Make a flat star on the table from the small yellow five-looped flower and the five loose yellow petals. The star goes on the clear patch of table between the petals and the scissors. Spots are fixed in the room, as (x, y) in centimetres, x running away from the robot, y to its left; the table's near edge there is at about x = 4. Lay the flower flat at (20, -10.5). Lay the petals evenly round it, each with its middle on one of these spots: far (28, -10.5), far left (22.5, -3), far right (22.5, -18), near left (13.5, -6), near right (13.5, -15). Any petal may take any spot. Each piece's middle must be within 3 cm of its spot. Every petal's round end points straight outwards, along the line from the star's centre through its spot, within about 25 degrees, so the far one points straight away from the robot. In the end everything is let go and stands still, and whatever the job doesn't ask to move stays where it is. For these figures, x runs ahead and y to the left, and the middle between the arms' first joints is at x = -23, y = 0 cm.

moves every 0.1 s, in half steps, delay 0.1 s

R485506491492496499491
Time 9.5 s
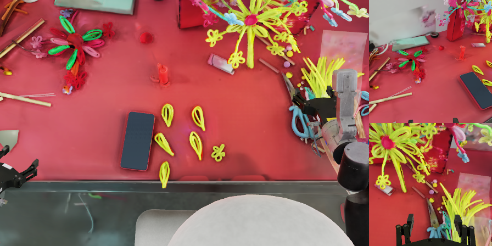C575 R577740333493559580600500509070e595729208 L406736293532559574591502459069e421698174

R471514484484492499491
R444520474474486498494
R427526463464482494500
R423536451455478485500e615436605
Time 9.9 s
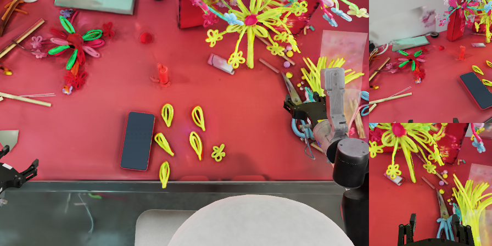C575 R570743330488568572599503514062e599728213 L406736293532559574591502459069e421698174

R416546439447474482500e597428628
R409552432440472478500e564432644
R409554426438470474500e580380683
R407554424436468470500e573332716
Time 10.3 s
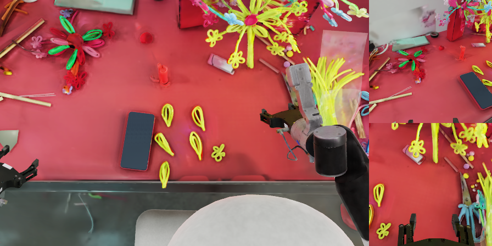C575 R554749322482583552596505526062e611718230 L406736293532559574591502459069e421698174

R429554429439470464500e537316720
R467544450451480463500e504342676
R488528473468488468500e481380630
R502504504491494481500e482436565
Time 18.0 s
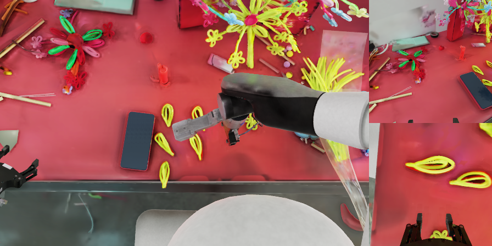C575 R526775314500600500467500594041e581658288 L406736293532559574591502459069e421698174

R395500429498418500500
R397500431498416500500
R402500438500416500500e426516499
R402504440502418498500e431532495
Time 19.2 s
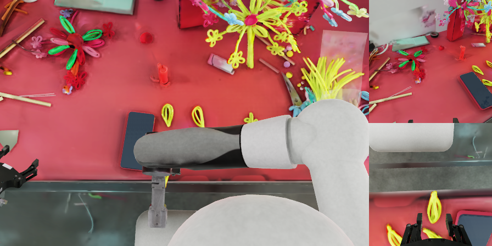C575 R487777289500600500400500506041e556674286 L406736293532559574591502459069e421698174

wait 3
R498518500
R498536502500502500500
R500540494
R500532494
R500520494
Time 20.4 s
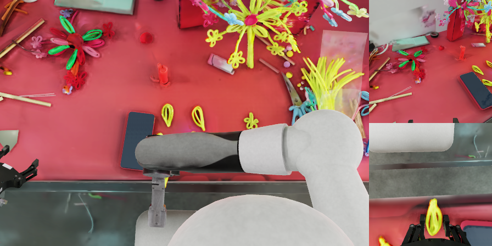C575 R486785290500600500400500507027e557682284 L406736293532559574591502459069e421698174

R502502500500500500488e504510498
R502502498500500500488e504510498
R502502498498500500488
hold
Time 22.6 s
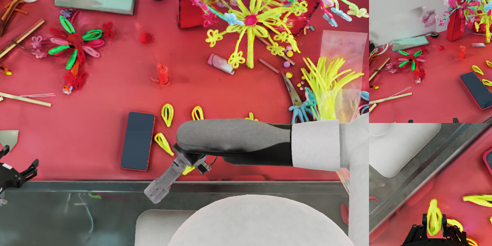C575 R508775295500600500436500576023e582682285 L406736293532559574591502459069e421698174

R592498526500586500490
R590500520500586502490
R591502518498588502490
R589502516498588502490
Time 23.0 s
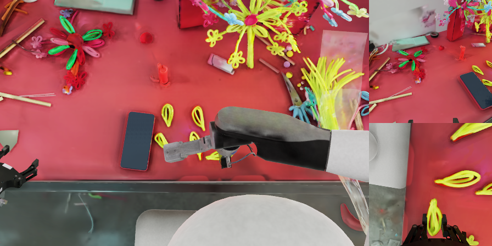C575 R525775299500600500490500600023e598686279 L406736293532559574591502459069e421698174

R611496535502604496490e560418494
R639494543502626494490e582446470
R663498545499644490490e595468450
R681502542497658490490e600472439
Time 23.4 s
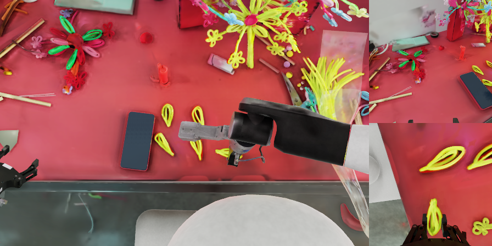C575 R532775302495600500526502597023e604680277 L406736293532559574591502459069e421698174

R675518534495646488490e586480444
R668534527493632484490e569488451
R635546515493596484490e544498467
R588550504495556488490e519506483
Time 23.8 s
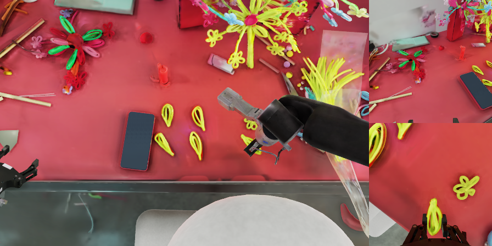C575 R550778307496600501577502564023e613678272 L406736293532559574591502459069e421698174

R530532498498514496514
R498512500500500500512
R498504502500500500510
hold
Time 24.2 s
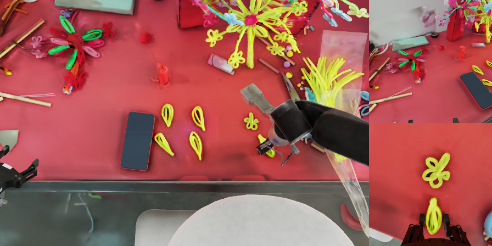C575 R558784307501600500586500552033e615679270 L406736293532559574591502459069e421698174

hold
hold
hold
hold
hold
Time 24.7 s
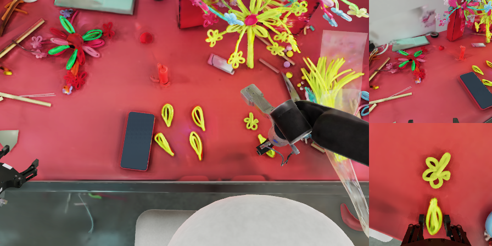C575 R557784307500600500586500552034e615678270 L406736293532559574591502459069e421698174

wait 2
R500484502
R500470500
R480458503502498500500
R460454505502496500500
R420466505502490502500
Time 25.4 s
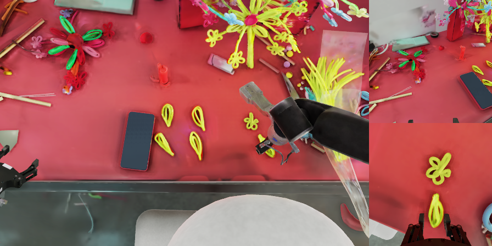C575 R555779307501600499585500552034e614677272 L406736293532559574591502459069e421698174

R394480505502488502500e429492551
R378492502500486500500e411500554
R382496504500486498500
R380498500500486500500
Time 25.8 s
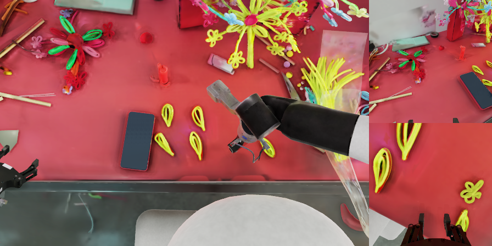C575 R535775307500600500581500559034e601676280 L406736293532559574591502459069e421698174

R380500498500486502500
R380500498500486502500
R380500498500488500500
R380502498500488500500
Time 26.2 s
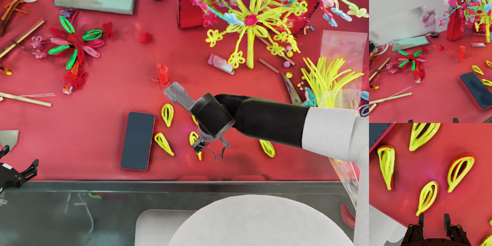C575 R511775308500600500575500566034e581679286 L406736293532559574591502459069e421698174

R380506498500486500500e389536491
R408510498500490500500e413538486
R431514491498494502500
R468508496
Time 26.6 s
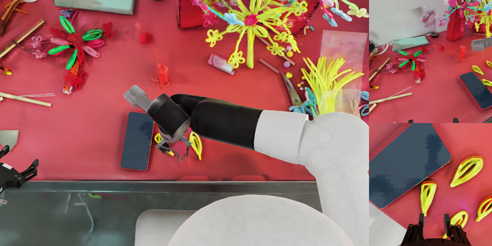C575 R491776308500600500570500572034e562684285 L406736293532559574591502459069e421698174

R488502497
hold
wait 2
R502518498500502500500
R504536494
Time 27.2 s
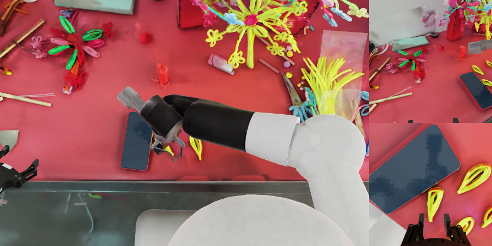C575 R488777307499600500569500572034e559685284 L406736293532559574591502459069e421698174

R503540492
R502534494
R500520498
R500512498
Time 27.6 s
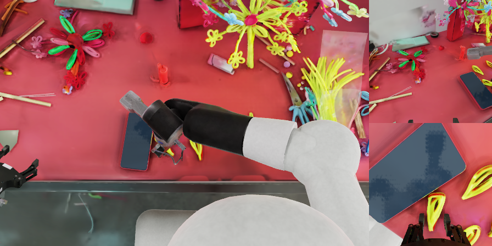C575 R488784307499600500570501572034e558689282 L406736293532559574591502459069e421698174

R500508500502502498472
R500508500502502498472
R502504498500500500482
R502500500500500500492
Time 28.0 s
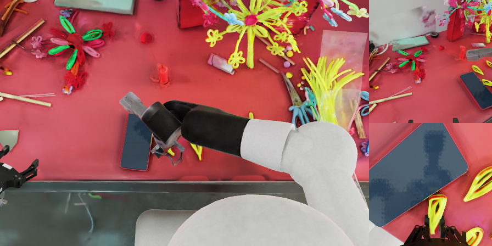C575 R488785307500600500570500571016e557689282 L406736293532559574591502459069e421698174

R502500500500500500492
R502500500500500500492
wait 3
R500482502
R500462502
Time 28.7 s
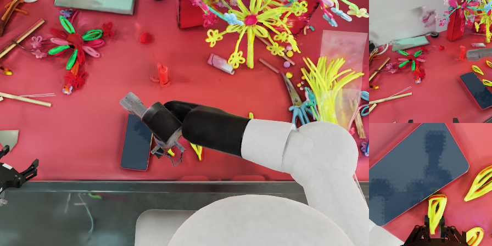C575 R488785306500600500570500571016e558689282 L406736293532559574591502459069e421698174

R516450507502482500490
R535448508502464500490
R565464514500436500490
R587480514500412500490
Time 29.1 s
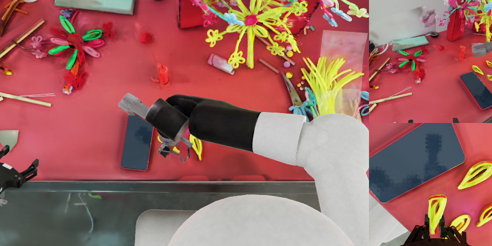C575 R492776306499600500556500583016e563683285 L406736293532559574591502459069e421698174

R615490514502390496490e546362525
R639492513500372494490e545346519
R665492513499352488490e553350510
R691494507499340482490e564368502
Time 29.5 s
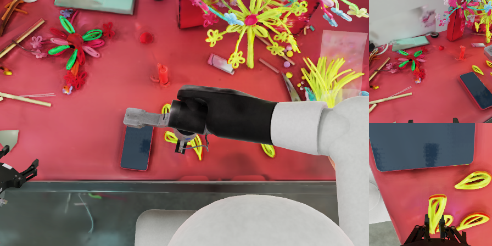C575 R499775310492600504514497599015e570670288 L406736293532559574591502459069e421698174

R704498500499338478490e574396493
R700502501499348478490e579426487
R658518501499386482490e565470490
R604534503497428490490e548508493
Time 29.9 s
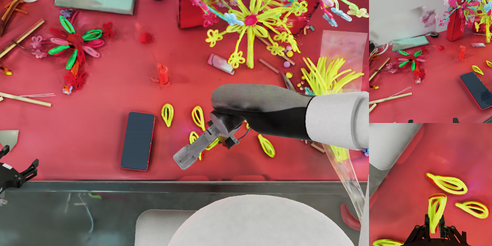C575 R527776312497600501430497571015e580656288 L406736293532559574591502459069e421698174

R540540497498474498490
R510540497
R500526498500500500528e516542497
R498514498500498500528e524540494
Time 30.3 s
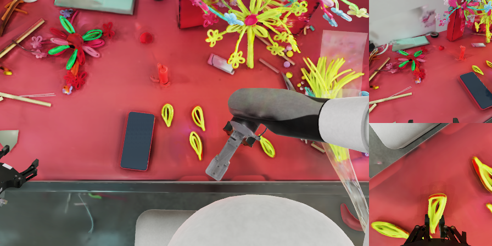C575 R536783312500600501416500554017e585659287 L406736293532559574591502459069e421698174

R496506496498502502522
R498504498498502500505
hold
hold
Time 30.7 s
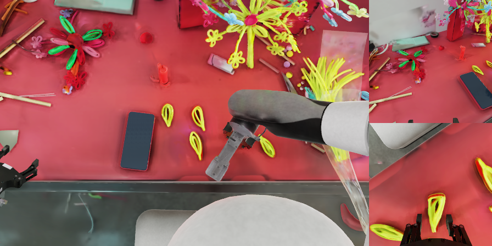C575 R536784312500600500416500555041e588663287 L406736293532559574591502459069e421698174

hold
hold
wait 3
R500484500
R500470500
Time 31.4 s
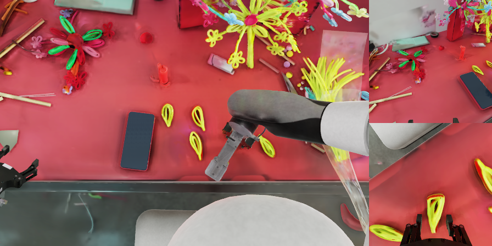C575 R536784312500600499416500555041e587663287 L406736293532559574591502459069e421698174

R484458503502486500500
R468454502502472500500e502488500
R434466498502444502500e474502506
R411484494500428502500
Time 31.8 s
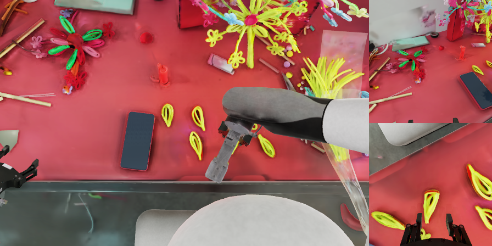C575 R531776312501600500408501540041e586660287 L406736293532559574591502459069e421698174

R401500491500420500500
R399506495502420500500
R424510495502440500500e446538504
R447512493500458500500e470544500
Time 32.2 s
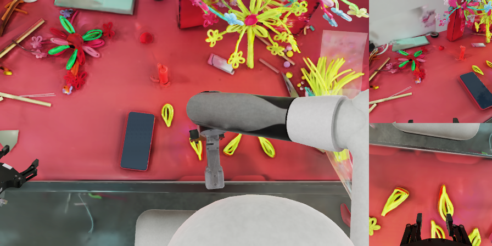C575 R512775311500600501401500486041e573661289 L406736293532559574591502459069e421698174

R474510494498482502500
R490504497
hold
hold
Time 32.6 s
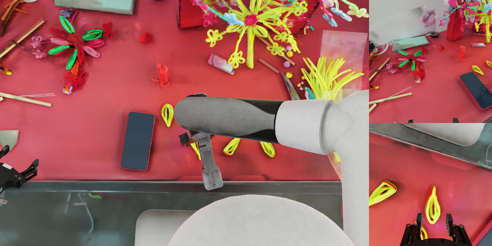C575 R508777310500600500404500474041e569666289 L406736293532559574591502459069e421698174

hold
R500518500
R502536498500498500500
R504540496
R502534496e504544494
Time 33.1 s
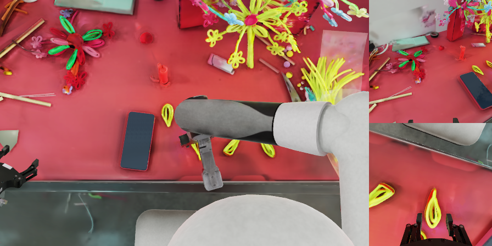C575 R508781310499600501404500473041e569669288 L406736293532559574591502459069e421698174

R500520498e510542493
R500514494
R502506500498500500470
R502506500500500498470
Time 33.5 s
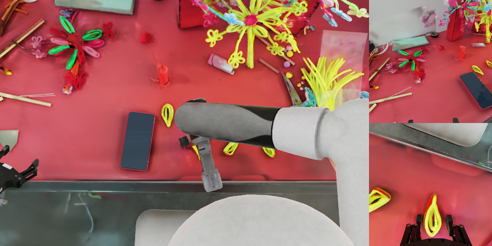C575 R508784310500600500404500473037e570675288 L406736293532559574591502459069e421698174

R502504498500500500479e508520495
R502500498500500500486e512522495
R502502496498502500486
R500502498498500500486
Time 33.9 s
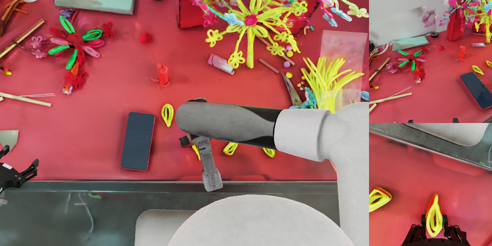C575 R508785310500600500404500473026e571677287 L406736293532559574591502459069e421698174

hold
hold
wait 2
R500484500
R500466500
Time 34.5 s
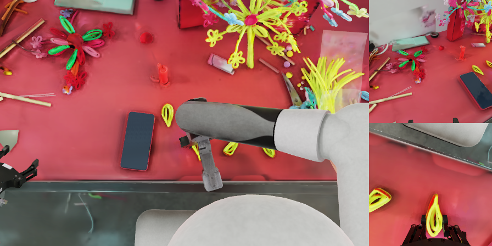C575 R508784309500600500404500473026e572677287 L406736293532559574591502459069e421698174

R517450521502504500490
R537448538502510500490
R571462569502518500490e554488496
R594478592502522500490e558498494
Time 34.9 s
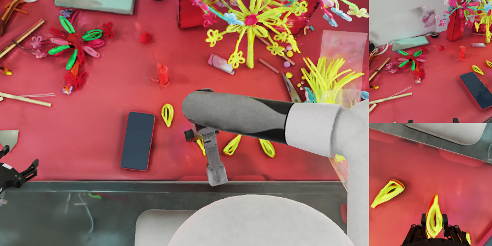C575 R513776314500600500403500477026e576673288 L406736293532559574591502459069e421698174

R609492601500526500490
R605496599500526500490
R605502601502526500490
R603506599500526500490
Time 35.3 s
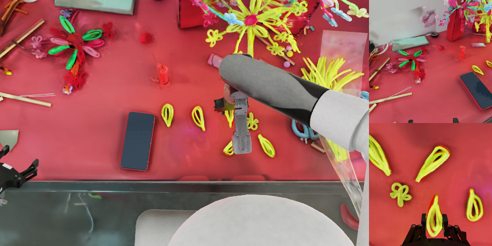C575 R533774333500600500400500493026e584673286 L406736293532559574591502459069e421698174

R581522575500520498490
R555536550500514500490
R523544518
R510542505
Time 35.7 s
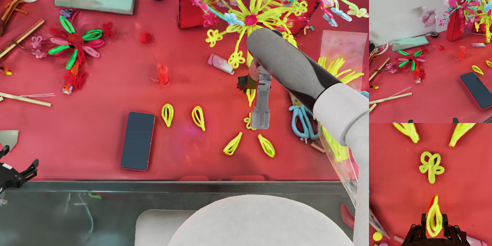C575 R547779347499600500400499506026e582677286 L406736293532559574591502459069e421698174

R498526496500500498516
R500512496500500498516
R500504500500500500513
hold
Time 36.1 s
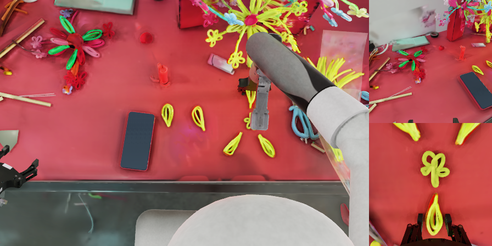C575 R548784347500600500400500506039e579680286 L406736293532559574591502459069e421698174

hold
hold
hold
R500484500
R500470500
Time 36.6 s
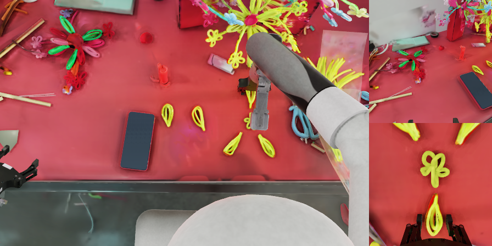C575 R548784347500600500400500506041e580680286 L406736293532559574591502459069e421698174

R477456491502496500500
R457452481502492500500
R411464458500482502500
R384478444500476502500
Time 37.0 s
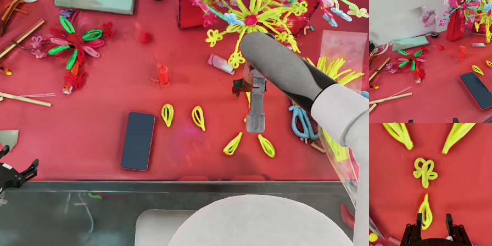C575 R541777343501600500400501502041e581676286 L406736293532559574591502459069e421698174

R361494429500472502500
R363502429500472500500
R392508443500478500500e446524498
R423510459498486502500e462528495
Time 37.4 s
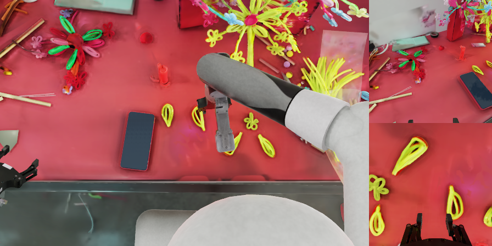C575 R517776331501600501401501484041e573675287 L406736293532559574591502459069e421698174

R462508478
R487502493
hold
hold
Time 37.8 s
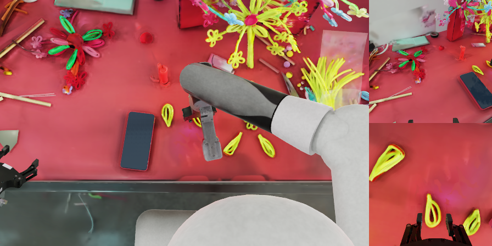C575 R510777327500600500402500479041e569679287 L406736293532559574591502459069e421698174

R502516502
R502534500
R500540496
R500534496
R500520498
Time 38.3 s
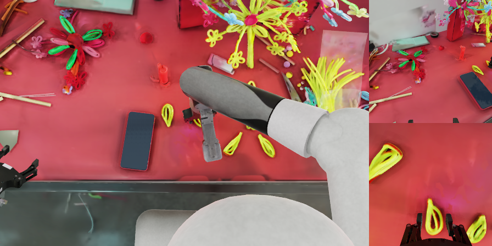C575 R510783327500600500402500480041e567681286 L406736293532559574591502459069e421698174

R500512496
R498506498500498500469e502518494
R500506498500500500469e504520494
R500504496498502500479
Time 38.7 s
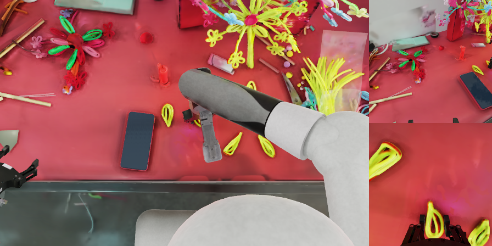C575 R510784327500600500402500479029e567684285 L406736293532559574591502459069e421698174

R500500496500500500483
R500500496500500500484
R502500498500500500484
hold
